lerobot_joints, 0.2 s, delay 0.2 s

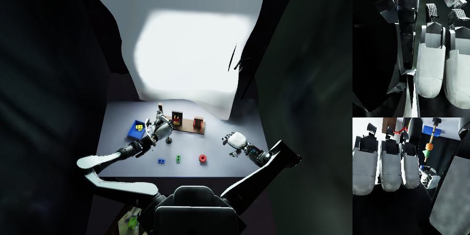R joints -82 -39 56 -4 75 -43, 347 -244 107, -23 65 -73, -82 -53 -22, 55, tips 42 116 75, 45 36 81, 22 79 11, 36 77 -2, 48 77 -19. L joints 37 -33 35 19 -42 127, 435 167 266, 80 7 -59, 26 -93 25, 18, tips 20 -94 79, 21 -49 80, 16 -73 18, 32 -72 8, 49 -71 -4. Camera -127 50 1248, 51 3 -86, 6 -100 0
{"right_j1.pos": -82.4, "right_j2.pos": -39.2, "right_j3.pos": 55.8, "right_j4.pos": -3.9, "right_j5.pos": 74.6, "right_j6.pos": -43.5, "right_grip.pos": 58, "right_thumb_x.pos": 41.6, "right_thumb_y.pos": 116.5, "right_thumb_z.pos": 74.5, "right_index_x.pos": 45.3, "right_index_y.pos": 35.7, "right_index_z.pos": 81.3, "right_middle_x.pos": 22.5, "right_middle_y.pos": 78.7, "right_middle_z.pos": 10.9, "right_ring_x.pos": 35.7, "right_ring_y.pos": 77.5, "right_ring_z.pos": -2.4, "right_little_x.pos": 47.5, "right_little_y.pos": 76.5, "right_little_z.pos": -19.0, "left_j1.pos": 37.3, "left_j2.pos": -32.5, "left_j3.pos": 35.1, "left_j4.pos": 19.2, "left_j5.pos": -42.4, "left_j6.pos": 127.0, "left_grip.pos": 20, "left_thumb_x.pos": 20.3, "left_thumb_y.pos": -94.5, "left_thumb_z.pos": 79.5, "left_index_x.pos": 20.9, "left_index_y.pos": -49.4, "left_index_z.pos": 80.4, "left_middle_x.pos": 15.6, "left_middle_y.pos": -73.1, "left_middle_z.pos": 17.9, "left_ring_x.pos": 32.0, "left_ring_y.pos": -72.2, "left_ring_z.pos": 7.6, "left_little_x.pos": 48.7, "left_little_y.pos": -71.3, "left_little_z.pos": -3.6}

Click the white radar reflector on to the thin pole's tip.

{"right_j1.pos": -82.4, "right_j2.pos": -39.2, "right_j3.pos": 55.8, "right_j4.pos": -3.9, "right_j5.pos": 74.6, "right_j6.pos": -43.5, "right_grip.pos": 64, "right_thumb_x.pos": 41.6, "right_thumb_y.pos": 116.1, "right_thumb_z.pos": 74.5, "right_index_x.pos": 45.3, "right_index_y.pos": 36.0, "right_index_z.pos": 81.2, "right_middle_x.pos": 22.5, "right_middle_y.pos": 78.7, "right_middle_z.pos": 10.9, "right_ring_x.pos": 35.7, "right_ring_y.pos": 77.5, "right_ring_z.pos": -2.4, "right_little_x.pos": 47.5, "right_little_y.pos": 76.5, "right_little_z.pos": -19.0, "left_j1.pos": 39.0, "left_j2.pos": -33.8, "left_j3.pos": 34.9, "left_j4.pos": 30.4, "left_j5.pos": -40.4, "left_j6.pos": 130.3, "left_grip.pos": 0, "left_thumb_x.pos": 20.3, "left_thumb_y.pos": -94.5, "left_thumb_z.pos": 79.5, "left_index_x.pos": 20.9, "left_index_y.pos": -49.4, "left_index_z.pos": 80.4, "left_middle_x.pos": 15.6, "left_middle_y.pos": -73.1, "left_middle_z.pos": 17.9, "left_ring_x.pos": 32.0, "left_ring_y.pos": -72.2, "left_ring_z.pos": 7.6, "left_little_x.pos": 48.7, "left_little_y.pos": -71.3, "left_little_z.pos": -3.6}
